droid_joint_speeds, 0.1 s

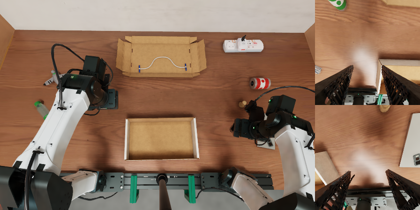R joints -24 71 44 -58 -8 -15, 194 -316 99, 14 8 -99, -15 -98 -10, 79. L joints -8 85 67 -63 0 -10, 289 217 148, 16 -1 -99, 5 -100 1, 66. Camera 65 30 790, 32 -1 -95, 0 -100 1

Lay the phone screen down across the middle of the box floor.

[-0.74, 0.09, -0.04, 0.33, -0.14, -0.58, 0.06, 0.28, 0.31, 0.27, 0.27, 0.02, 0.29, 0.20]
